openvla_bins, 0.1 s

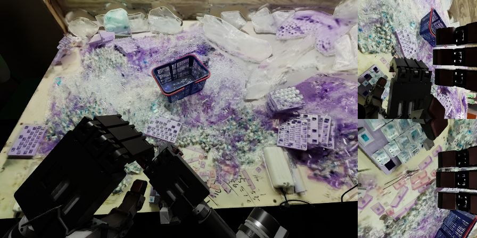R -51 188 545, -85 18 49, 6 -90 43, 36, tips -23 92 161, -34 129 158, -38 149 133, -36 167 106. L -76 108 334, 97 16 16, -6 87 -49, 32, tips -20 -99 156, -33 -130 148, -40 -149 123, -38 -168 97. Camera 619, 2 -53 -85

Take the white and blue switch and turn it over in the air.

128 128 129 128 128 128 76 128 128 128 128 128 128 128 128 128 128 128 128 128 128 128 128 128 128 64 128 128 128 128 128 128 128 128 128 128 128 128
